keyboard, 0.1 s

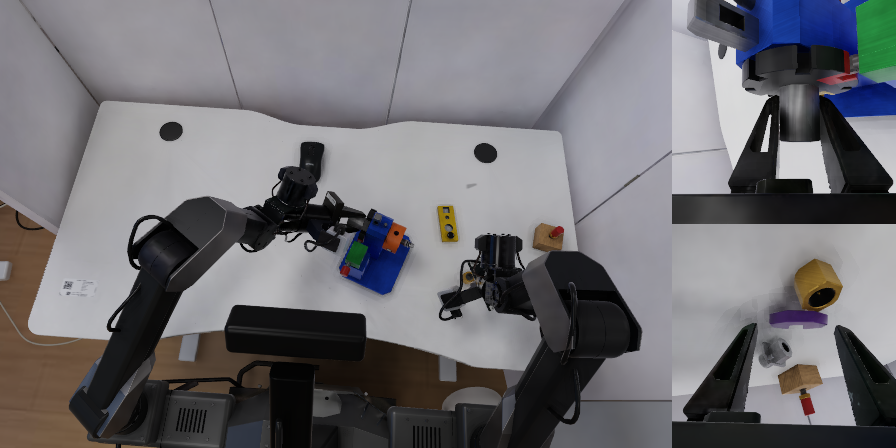R 334 914 245, 22 91 36, -38 -26 89, 58. L 56 854 351, 86 49 14, -30 72 -63, 26. Camera 947, 1 93 38, 100 -1 0

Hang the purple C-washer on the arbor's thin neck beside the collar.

R> d1 f3 w1 x1 L> x12
